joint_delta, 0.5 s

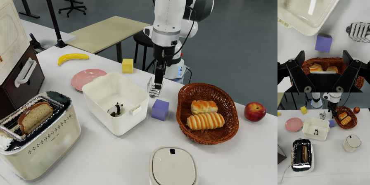R joints 3 -7 17 -121 -1 115 88, 486 183 182, 2 -3 -100, -92 -39 -1, 84. Camera 1011 460 626, -62 -44 -65, -58 81 0

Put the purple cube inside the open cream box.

R501544510443516595618499
